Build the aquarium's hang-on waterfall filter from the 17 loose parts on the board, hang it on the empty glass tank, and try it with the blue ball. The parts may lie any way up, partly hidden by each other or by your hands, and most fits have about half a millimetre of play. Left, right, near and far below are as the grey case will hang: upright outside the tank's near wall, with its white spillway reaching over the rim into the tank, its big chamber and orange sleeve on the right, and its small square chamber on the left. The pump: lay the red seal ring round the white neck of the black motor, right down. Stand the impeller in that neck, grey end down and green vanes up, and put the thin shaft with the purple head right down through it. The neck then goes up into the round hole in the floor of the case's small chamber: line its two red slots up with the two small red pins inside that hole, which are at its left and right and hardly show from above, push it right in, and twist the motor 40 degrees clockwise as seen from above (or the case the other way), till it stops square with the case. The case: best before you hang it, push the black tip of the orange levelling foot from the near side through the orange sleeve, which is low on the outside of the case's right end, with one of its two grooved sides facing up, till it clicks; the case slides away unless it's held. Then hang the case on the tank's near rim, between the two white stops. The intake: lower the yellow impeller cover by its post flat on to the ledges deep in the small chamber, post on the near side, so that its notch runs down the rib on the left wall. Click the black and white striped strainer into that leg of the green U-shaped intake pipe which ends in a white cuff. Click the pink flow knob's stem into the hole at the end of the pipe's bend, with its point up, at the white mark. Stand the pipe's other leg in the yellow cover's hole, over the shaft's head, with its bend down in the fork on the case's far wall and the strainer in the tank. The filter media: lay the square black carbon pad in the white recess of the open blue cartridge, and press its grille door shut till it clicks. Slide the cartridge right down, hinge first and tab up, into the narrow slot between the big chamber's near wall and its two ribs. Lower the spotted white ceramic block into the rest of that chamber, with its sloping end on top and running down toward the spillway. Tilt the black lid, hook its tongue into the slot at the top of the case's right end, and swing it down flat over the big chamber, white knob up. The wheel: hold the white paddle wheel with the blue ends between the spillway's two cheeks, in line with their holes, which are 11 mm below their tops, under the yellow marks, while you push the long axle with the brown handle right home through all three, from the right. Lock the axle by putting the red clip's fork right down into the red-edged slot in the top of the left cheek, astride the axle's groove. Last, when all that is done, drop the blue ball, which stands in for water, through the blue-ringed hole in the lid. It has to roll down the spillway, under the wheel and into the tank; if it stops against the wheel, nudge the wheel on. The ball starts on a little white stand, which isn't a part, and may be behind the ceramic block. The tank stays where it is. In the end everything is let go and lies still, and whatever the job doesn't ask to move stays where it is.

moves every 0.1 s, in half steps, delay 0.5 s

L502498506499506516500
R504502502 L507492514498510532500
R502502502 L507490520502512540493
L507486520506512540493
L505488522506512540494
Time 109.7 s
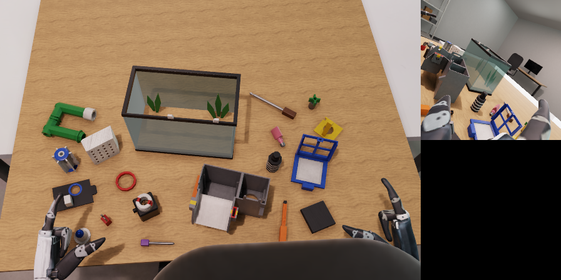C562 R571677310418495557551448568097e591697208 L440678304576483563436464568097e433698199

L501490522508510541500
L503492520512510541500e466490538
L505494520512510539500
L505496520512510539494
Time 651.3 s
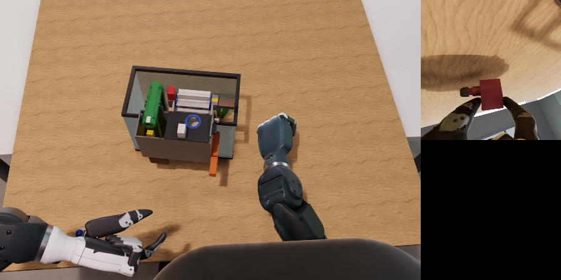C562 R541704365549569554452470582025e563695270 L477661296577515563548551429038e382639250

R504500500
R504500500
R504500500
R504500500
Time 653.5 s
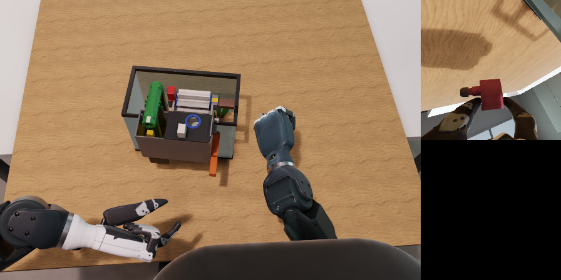C562 R536691361540565565441464572025e568694271 L484663302576516563549551429038e386644258

R473462454516464495490 Le498484502
R471470450514464495490e570472506 Le496482502
R473468452514466495490e571464514
R476464458516466493490 L500496502
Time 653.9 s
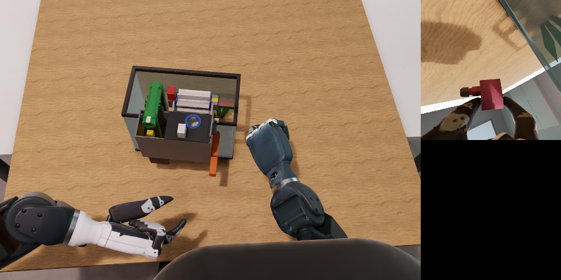C562 R530686353526560576427461556025e577694269 L485663303576515563548552429038e387642261

R474456462518466495490
R468464458516464495490
R467468456514464495490e547456525
R467470456514464497490e546450529
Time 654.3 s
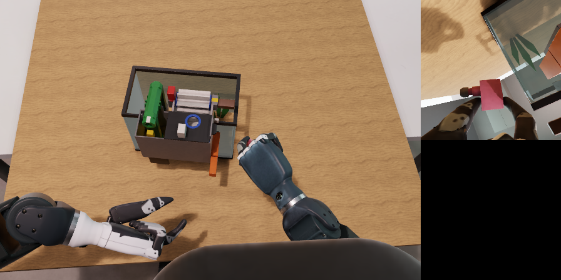C562 R522680343505552585415458531025e588691268 L486663302577515563548551429038e387640261

R472464462518466497490
R472466462518466497490
R466474458516464497490 Le498486502
R465478458514464495490e520452537 Le498486502
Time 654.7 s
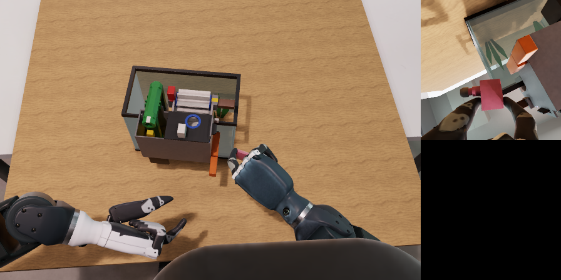C562 R515673333484544588410457504025e597685270 L485663303577515563548552429038e387640261

R464478460514466495490e515446543
R468472468516468497490
R472472474516474499490
R477484479512478497490
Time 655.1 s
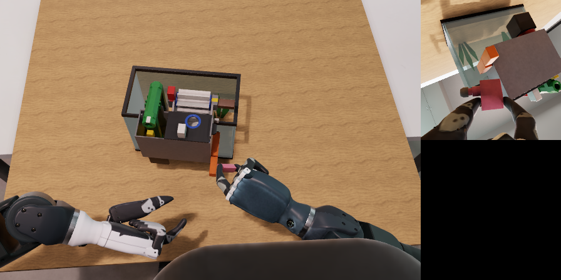C562 R507667324461534585412459476025e603678275 L486663302577515563548551429037e387639261

R479488481508482498490e500464530
R483490485506486498490e500466528
R487486491508488500490
R488488493506490500490
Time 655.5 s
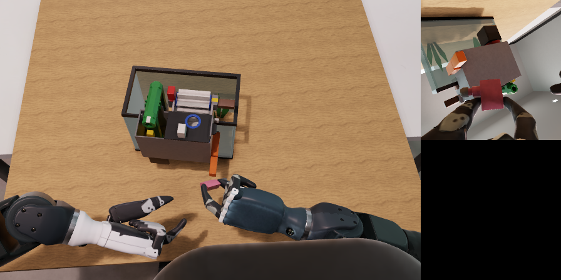C562 R500663315442528576420464452025e605670281 L486663302577515563548551429037e386638262

R489494491504492500490
R489492489504492500490
R489494489504490500490e497478518
R489496489504490500490e497476518
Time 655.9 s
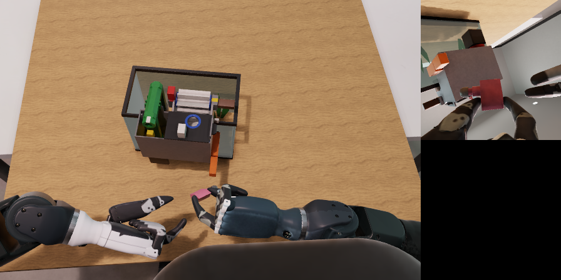C562 R496662310433526570426468441025e605666285 L486663303577515563548551429037e386638262

R494492500504496500490
R498492504
R498496502
hold
